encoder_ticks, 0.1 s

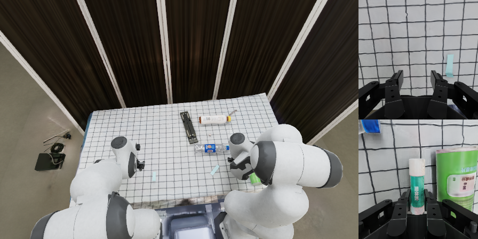R joints -35 2 20 -164 -54 161 -4, 322 -334 45, -2 -25 -97, -8 -96 25, 20. L joints 2 -20 5 -172 3 151 -37, 310 283 116, 0 0 -100, -7 -100 0, 46. Camera -87 32 1159, 57 -2 -82, -7 -100 -3
1648,2066,2271,179,1435,3882,2008,20,2075,1816,2102,93,2087,3771,1625,46

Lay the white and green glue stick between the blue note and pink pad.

1667,2009,2286,148,1535,3871,1937,0,2075,1816,2102,93,2087,3771,1625,46
